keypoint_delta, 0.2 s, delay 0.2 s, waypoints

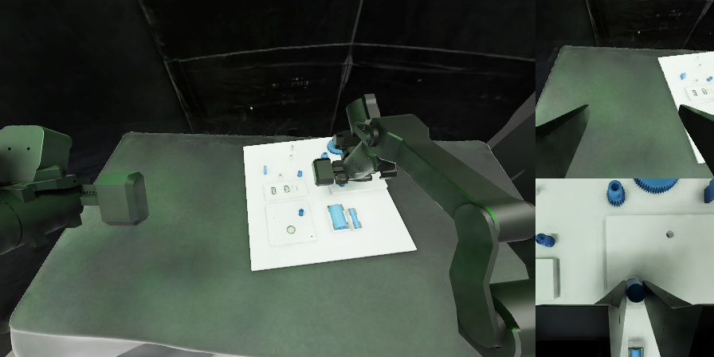R 180 489 340, -3 95 32, 100 0 10, 13. L -250 273 189, 3 67 74, 100 -1 -4, 86. Camera 540, -3 82 58, 100 4 0

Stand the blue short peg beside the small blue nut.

R481461480514499502488499499 L500500500500499500500499500
